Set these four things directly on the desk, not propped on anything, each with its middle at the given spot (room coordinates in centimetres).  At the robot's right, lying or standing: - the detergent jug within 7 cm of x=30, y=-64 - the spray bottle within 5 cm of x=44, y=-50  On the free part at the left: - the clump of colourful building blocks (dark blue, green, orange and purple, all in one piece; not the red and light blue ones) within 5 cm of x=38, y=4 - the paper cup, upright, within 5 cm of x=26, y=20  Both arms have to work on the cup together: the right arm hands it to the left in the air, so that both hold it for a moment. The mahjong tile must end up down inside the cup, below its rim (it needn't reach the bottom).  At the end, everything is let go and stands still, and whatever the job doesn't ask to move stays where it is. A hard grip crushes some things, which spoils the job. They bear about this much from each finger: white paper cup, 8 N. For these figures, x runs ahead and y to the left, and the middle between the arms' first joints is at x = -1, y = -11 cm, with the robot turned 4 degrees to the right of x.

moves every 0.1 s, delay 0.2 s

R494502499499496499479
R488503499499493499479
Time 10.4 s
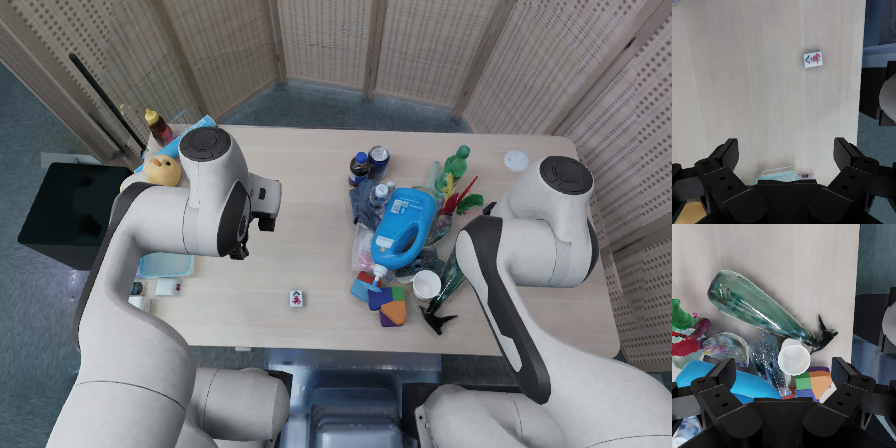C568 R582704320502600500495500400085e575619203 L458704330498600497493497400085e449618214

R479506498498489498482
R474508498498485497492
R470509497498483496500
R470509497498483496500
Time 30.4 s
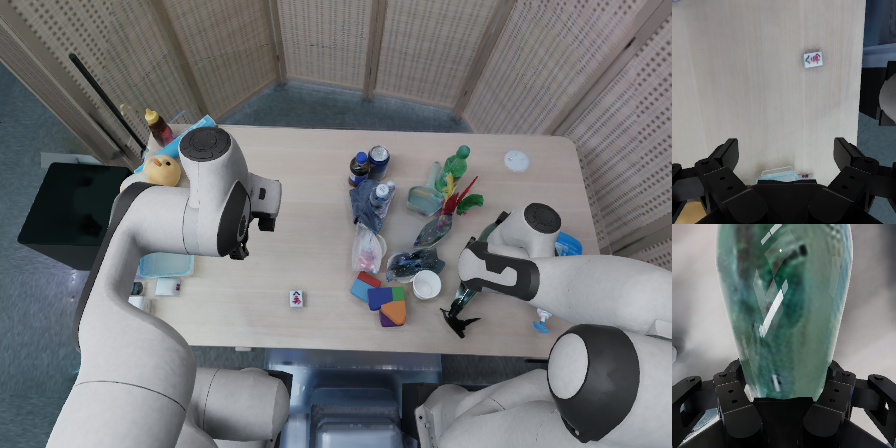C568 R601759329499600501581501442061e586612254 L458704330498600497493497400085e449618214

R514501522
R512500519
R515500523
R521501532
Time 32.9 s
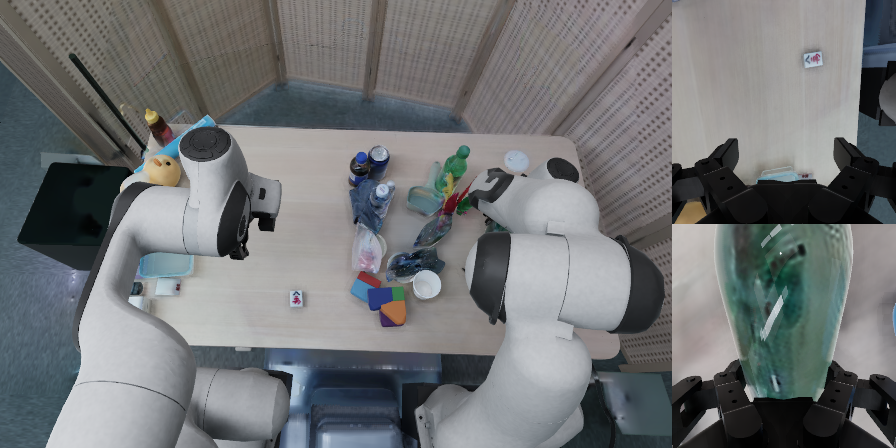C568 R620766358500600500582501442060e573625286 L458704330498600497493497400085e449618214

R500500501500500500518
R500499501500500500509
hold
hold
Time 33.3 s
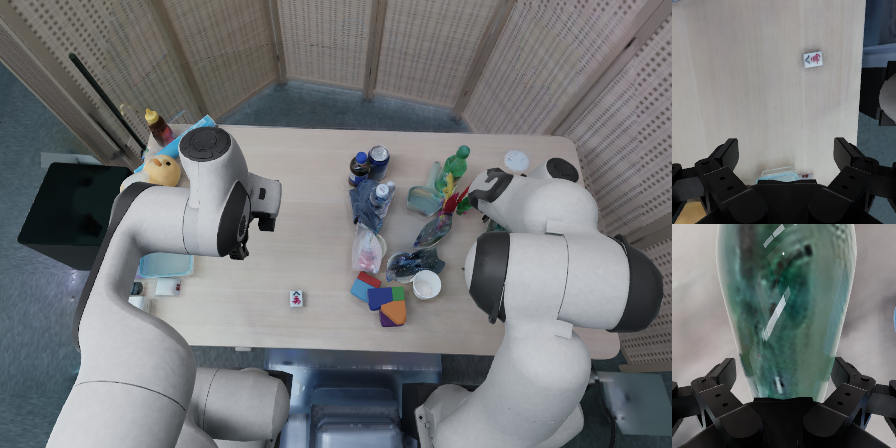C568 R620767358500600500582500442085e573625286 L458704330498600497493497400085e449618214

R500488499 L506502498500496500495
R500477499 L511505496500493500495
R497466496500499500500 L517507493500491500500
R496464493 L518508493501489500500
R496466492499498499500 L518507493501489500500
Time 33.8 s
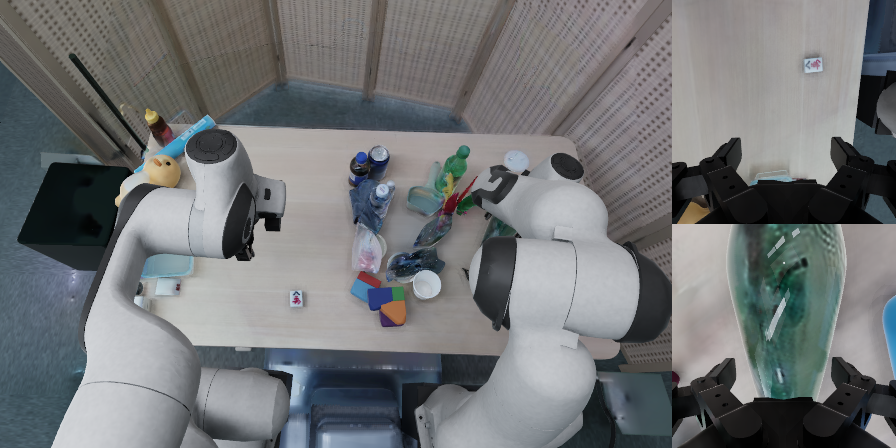C568 R620761358500600501582501443085e574623282 L461705329499600497500497400080e450618213

R491471486499496500465 L518508493501490500500
R486475478500494500465 L519508494500489500500
R484478474500493500468 L519508493500489500500
R490485483500496499478 L513505496500493500500
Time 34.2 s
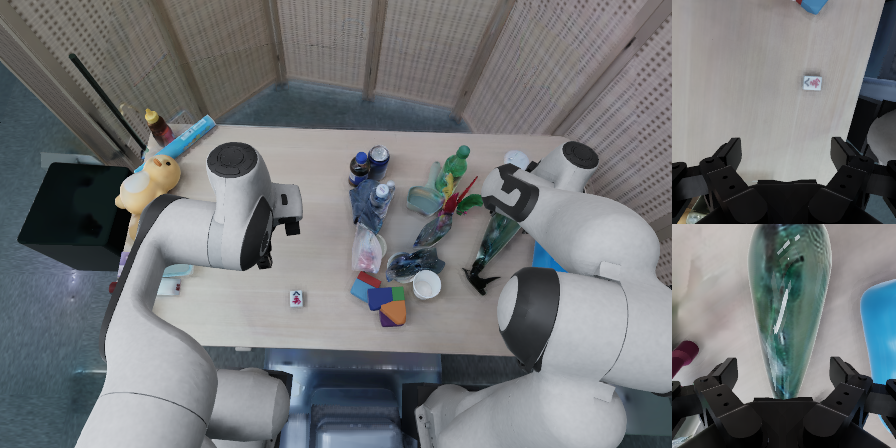C568 R617747354500600500585500447077e579616268 L469708326499600497517497401080e451619211

R491487483500496499487 L512505496501493500500
R486488478500493499500 L515506495501490500500
R479483471500492501500 L519509492501489500500
R488487480500495501500 L513506495501493500500
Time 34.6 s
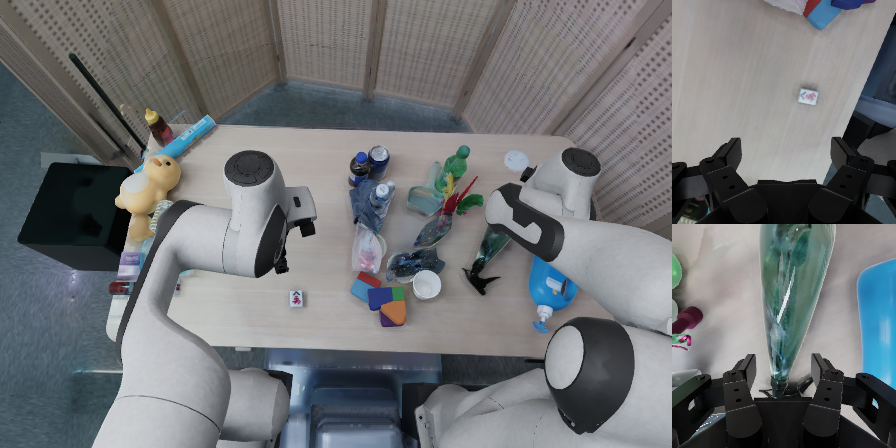C568 R612741347500600500589500455050e587612252 L475711323500600497530497405080e452620210

R490489482500495499500 L513506495500492500500
R485489479500493499500 L517507494500489500500
R480484472500492500500 L521509492500489501500
R487485475501493500500 L524510492501486500500
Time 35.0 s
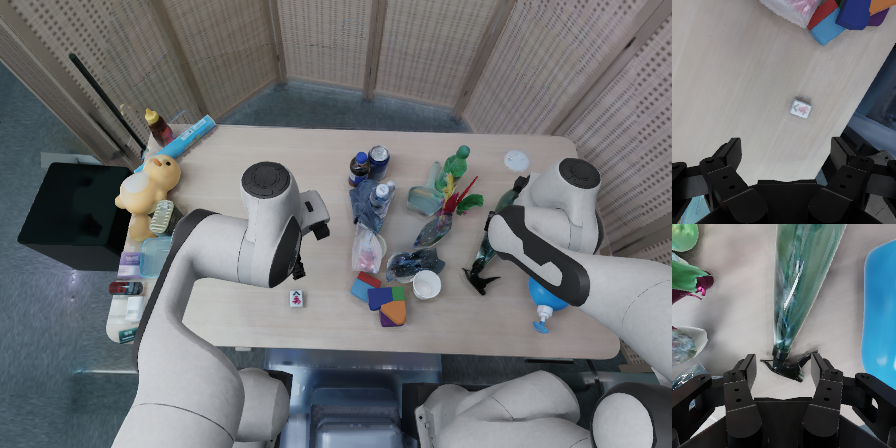C568 R606735338500600500593500464049e595613236 L481713321500600497543498410080e454621209

R489489480500494499500 L527512490501483500500
R492495490 L530513489501482500500
R498498497 L530513489501482500500
R502501501 L529512490500482500500
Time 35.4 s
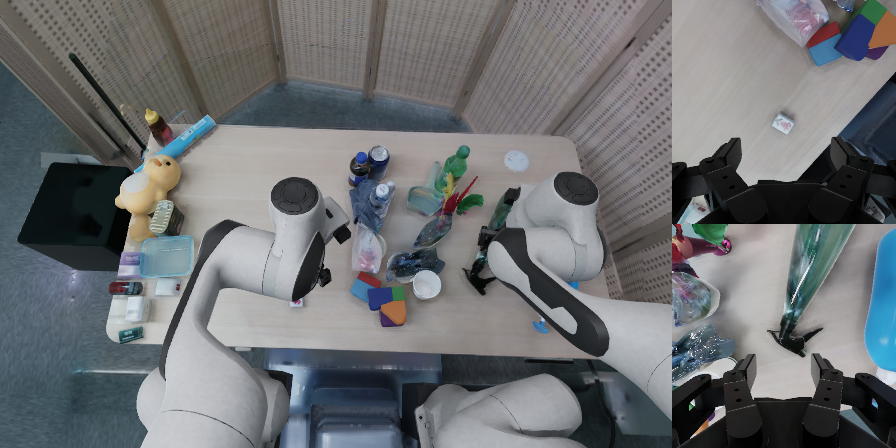C568 R599729329500600500596500473049e599615221 L491718316500600498563498422080e455621208

L530513490500482501500
L531513490500483500500
L531512490501483500500
L529512490501482500500
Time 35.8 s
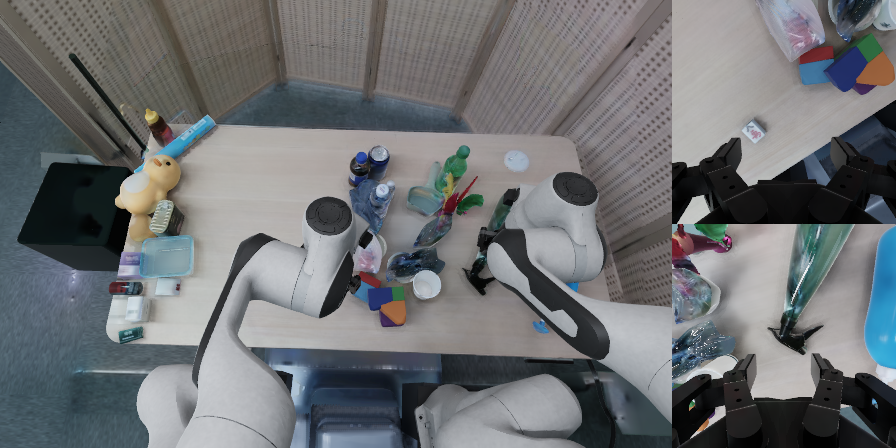C568 R599729329500600500596500473049e600616221 L504723311500600498582499442080e458621208

L530512490501482501500
L530513490500483500500
L529513491500483500500
L529513491500482500500e517500506
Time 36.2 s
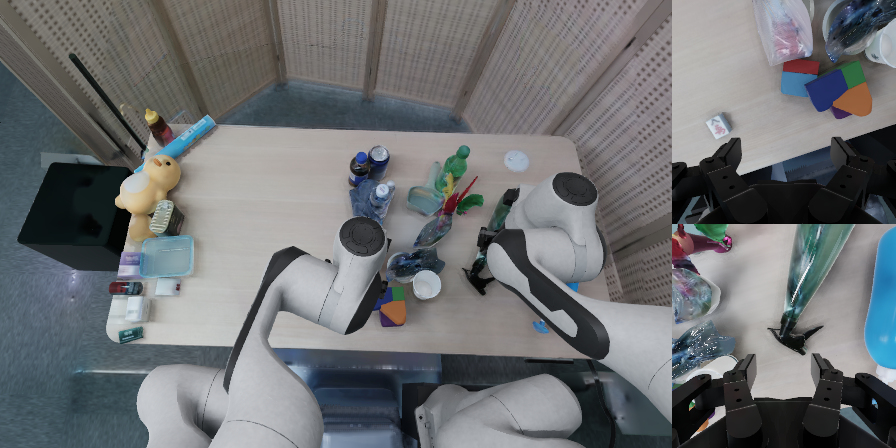C568 R599729329500600500596500474049e600616221 L516728306500600499594499467080e461621209

L530513490500482501500e518501505
L530517491500485501500
L528521493500489500500
L524522495500490500500
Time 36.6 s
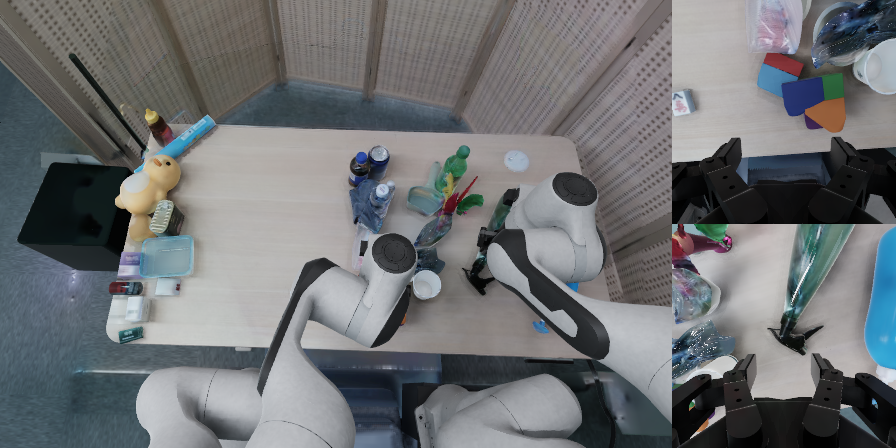C568 R599729329500600500596500474049e600616221 L528733301500600499600500492080e467620212

L520522496500493500500
L517520497501497500500
L513518498500498500500
L509514499
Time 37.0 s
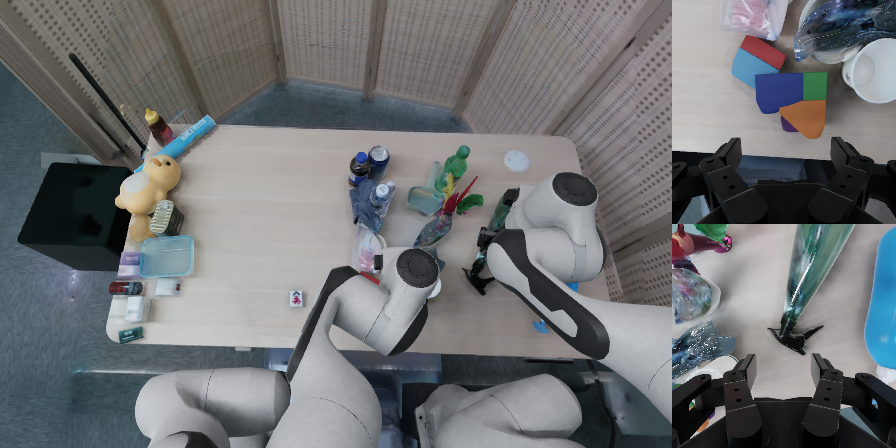C568 R599729329500600500596500474049e600616221 L538742298500600499600500505080e473618220

L508511500500498500500
L505506500
L503506499
L504506500
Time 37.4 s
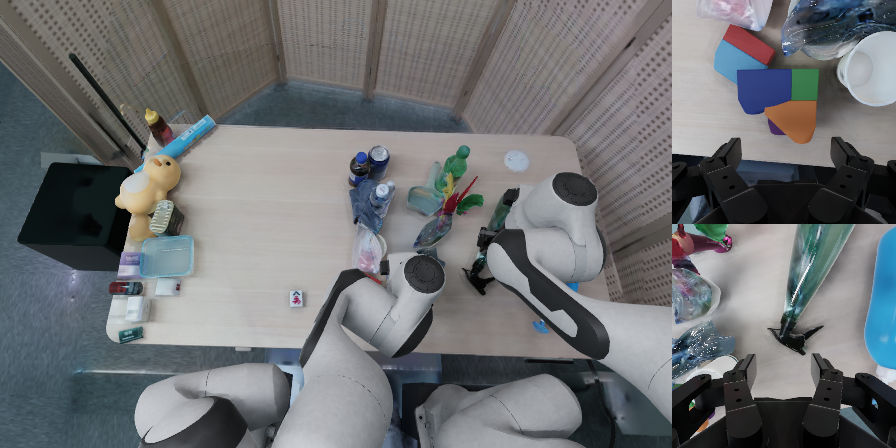C568 R599729329500600500596500474049e600616221 L541748297500600499600500507080e477617227

L504507500
L504506501
L504506500
L505507499
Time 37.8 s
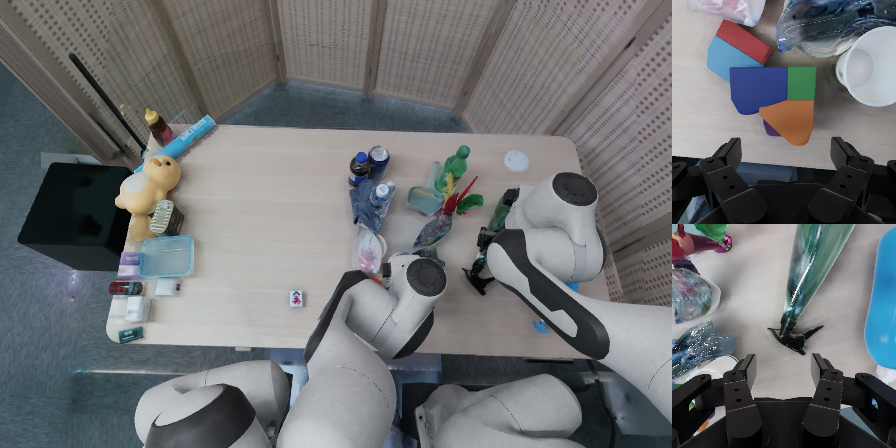C568 R599729329500600500596500474049e600616221 L543750297500600499600500507080e478617229

L503504500
hold
hold
hold
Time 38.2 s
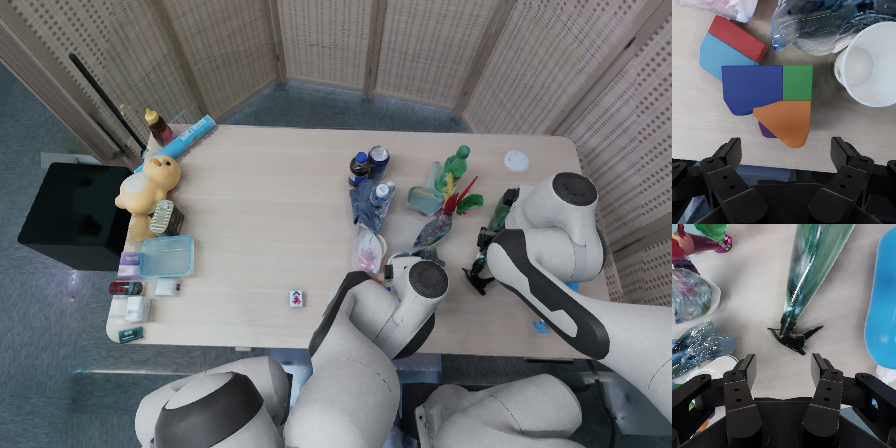C568 R599729329500600500596500474049e600616221 L544752297500600499600500508080e480617232

hold
L498511501500501500500
L497522502
L497528502500501500500
L499524502
L501520500
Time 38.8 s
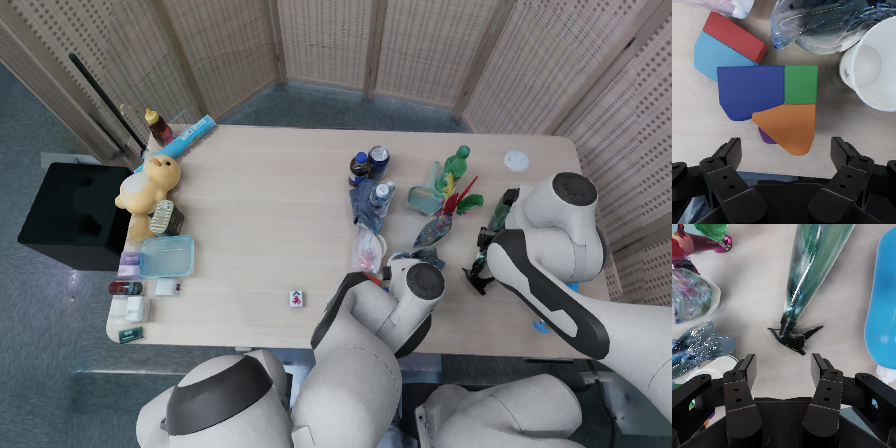C568 R599729329500600500596500474049e600616221 L543758297500600499600500506080e482617236

L501517500
L500511501
L500509501
L500508501
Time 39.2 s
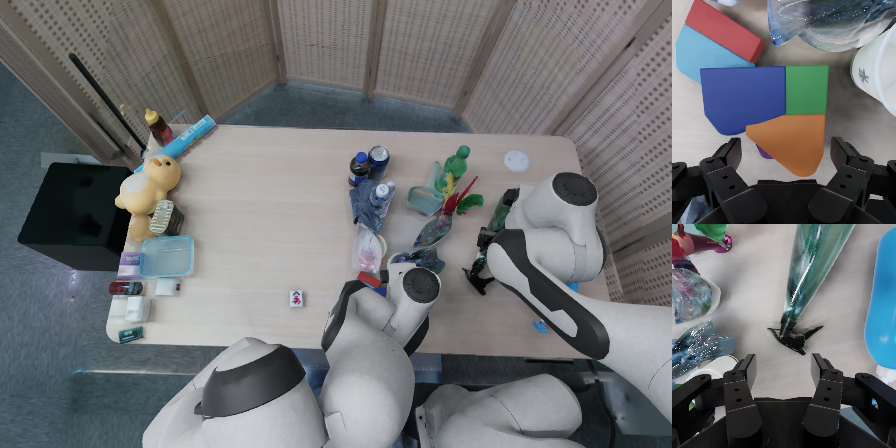C568 R599729329500600500596500474049e600616221 L543765297500600500600500506080e489620239

L500509501
L500508500
L500508500
L499509501
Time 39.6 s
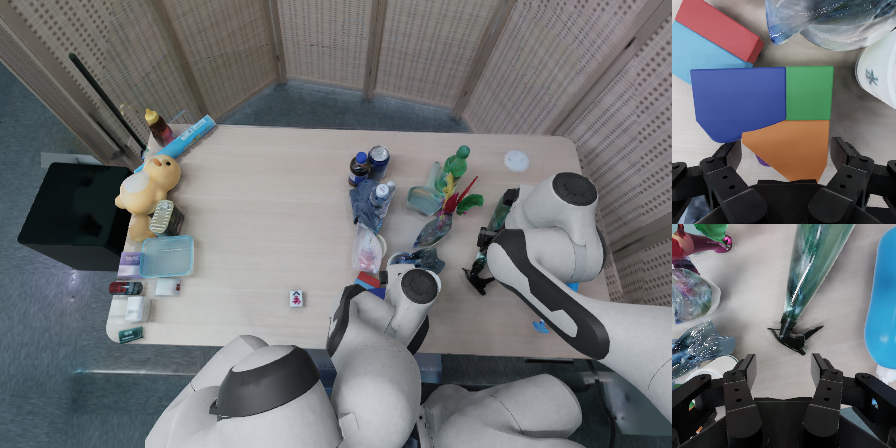C568 R599729329500600500596500474049e600616221 L543768297500600500600500506080e492621239

L500506501
L500503501
hold
L499501501500501500460
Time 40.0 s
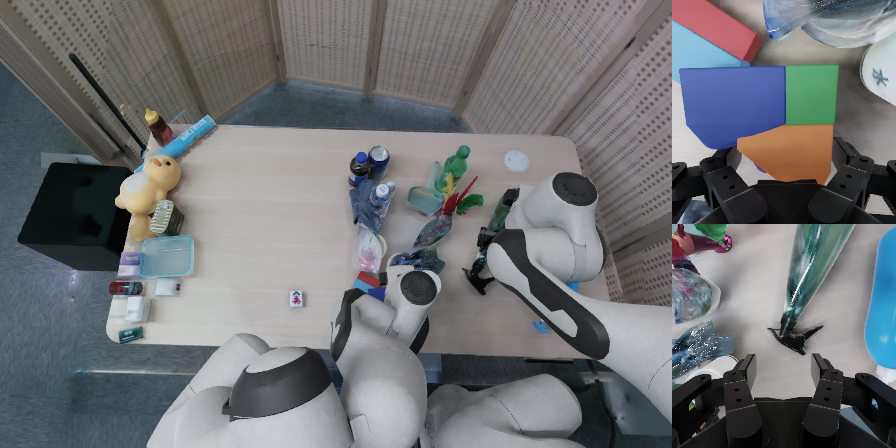C568 R599729329500600500596500474049e600616221 L543771297500600500600500506080e495623238

L500501500500501500460
L500501500500500500460
L500501500500500500460
L499501501500500500460
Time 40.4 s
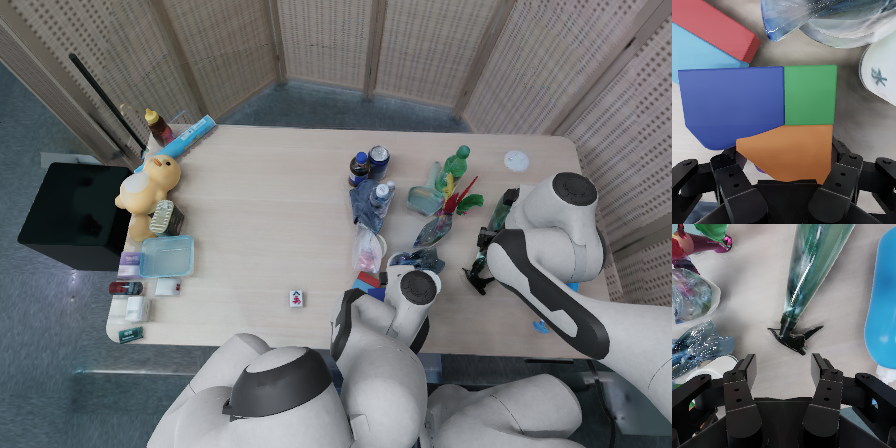C568 R599729329500600500596500474049e600616221 L543771297500600500600500505064e495623238

L499501500500500500460
L499501500500500500460
L499493496500500500460
L500484491
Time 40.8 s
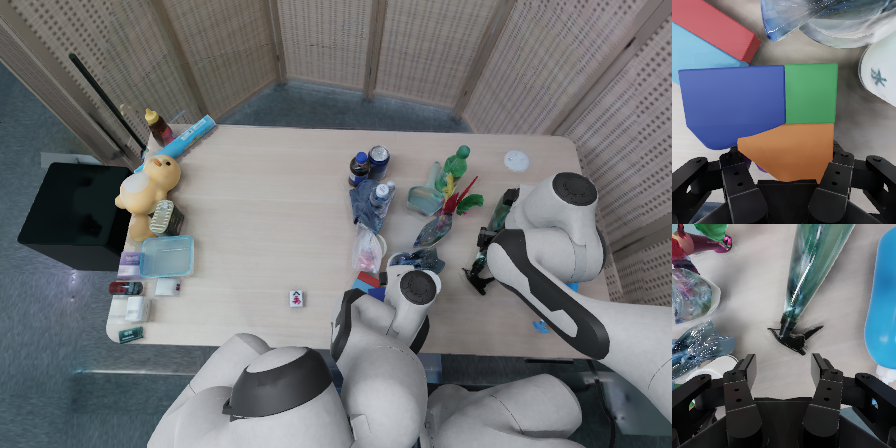C568 R599729329500600500596500474049e600616221 L543771297500600499600500506058e494622238

L500467490
L499457493
L484454500
L472453504e462497449
